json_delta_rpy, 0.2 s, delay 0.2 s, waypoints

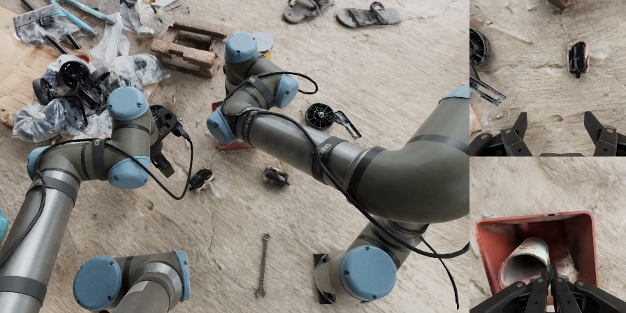R 471 -34 137, 0 -1 -100, 0 -100 1, 6. L 315 204 163, 0 0 -100, -75 -66 0, 80. Camera -41 -8 999, 41 -1 -91, -3 -100 -1

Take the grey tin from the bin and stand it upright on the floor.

{"right": {"position": {"x": 0.3, "y": 0.2, "z": 78.2}, "rotation": {"roll": 0.0, "pitch": -0.2, "yaw": 0.1}, "grip": 0.00}, "left": {"position": {"x": 0.6, "y": 0.2, "z": 0.1}, "rotation": {"roll": 0.0, "pitch": 0.2, "yaw": -0.2}, "grip": 0.92}}
